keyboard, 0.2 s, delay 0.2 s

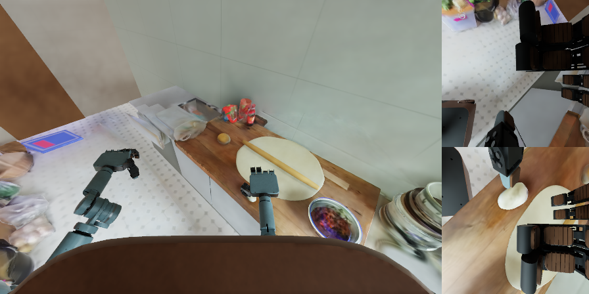R 158 633 372, 5 100 6, -50 8 -86, 80, tips -75 -62 116, -94 -152 119, -73 -169 115, -14 -82 62, 5 -92 53. L -428 594 440, -2 99 -11, -50 9 86, 111, tips -77 58 117, -102 181 108, -78 195 104, -12 82 61, 8 91 52. Base. Camera 717, 0 71 71, 100 0 0

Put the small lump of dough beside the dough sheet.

R> r11 s5 z10 index -1 -2 0 middle -1 -2 -1
